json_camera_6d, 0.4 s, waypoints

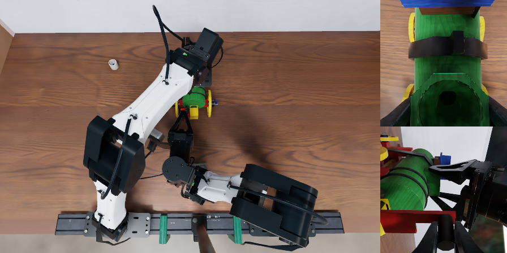R -20 -28 657, 7 -94 34, -3 -34 -94, 11. L 11 -163 721, 1 -17 99, 100 -1 -1, 52. Camera 794, 0 -34 -94
{"right": {"position": [-0.020, -0.028, 0.657], "rotation": [-0.997, -0.055, 0.048, -0.026, -0.343, -0.939], "gripper": 0.011}, "left": {"position": [0.011, -0.163, 0.721], "rotation": [-0.010, -0.985, -0.170, 1.000, -0.009, -0.010], "gripper": 0.052}}

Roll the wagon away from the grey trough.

{"right": {"position": [-0.024, -0.028, 0.668], "rotation": [-0.994, -0.089, 0.057, -0.023, -0.344, -0.939], "gripper": 0.000}, "left": {"position": [0.011, -0.163, 0.721], "rotation": [-0.009, -0.985, -0.171, 1.000, -0.007, -0.013], "gripper": 0.036}}
